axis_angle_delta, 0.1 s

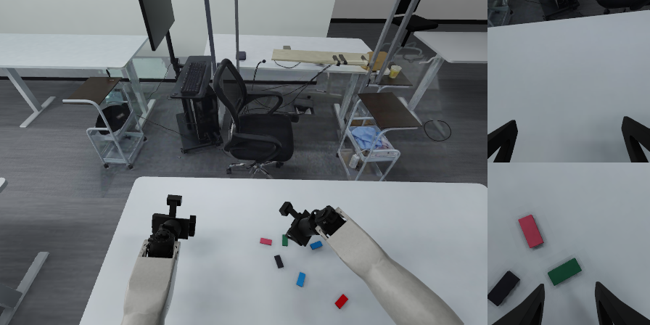R 572 -112 86, 31 38 -87, 81 -59 3, 44. L 589 287 144, 77 7 -63, -2 -99 -12, 89. Base. Camera 159 61 887, 68 0 -73, 0 -100 0

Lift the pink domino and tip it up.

right position: -0.5 3.0 -2.0; rotation: -0.30 0.29 0.91 10.5; gripper: 4.5
left gripper: 8.9
base: 0.0 0.0 0.0
